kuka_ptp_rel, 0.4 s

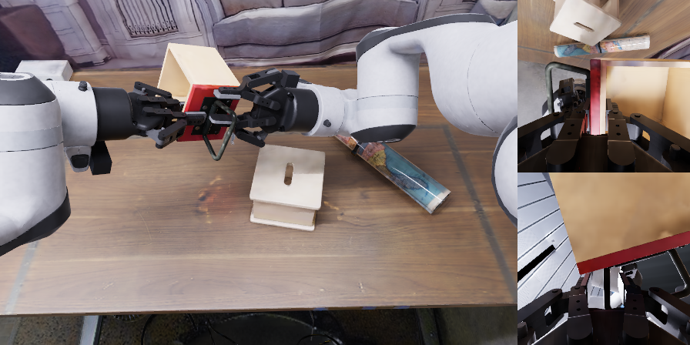R joints -12 28 17 -114 89 72 -75, 507 48 366, -25 90 35, -40 24 -89, 33. L joints 1 -12 1 -142 -83 123 -102, 520 103 340, 39 -82 -42, 90 43 0, 15. Camera 88 8 792, 57 -2 -82, -3 -100 0

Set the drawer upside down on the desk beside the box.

R: PTP_REL {A1 0.16, A2 -0.10, A3 -0.21, A4 -0.14, A5 0.05, A6 -0.09, A7 -0.08}
R: GRIP(33.3)
L: GRIP(0.0)
